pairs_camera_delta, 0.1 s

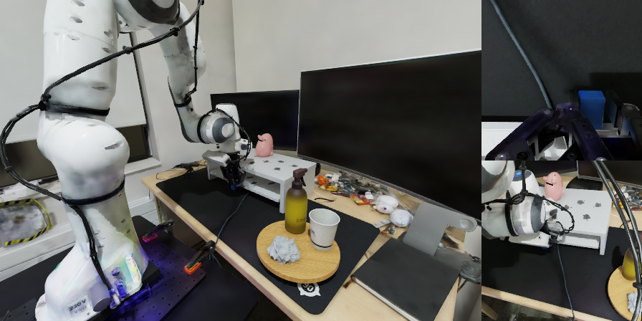R -28 115 890, 7 93 35, -69 -21 69, 34. Camera 449, -5 -94 -33

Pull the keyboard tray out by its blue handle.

position x=+4 y=-1 z=+0 rotation rx=+0.9 ry=+0.3 rz=-0.9 grip=-34
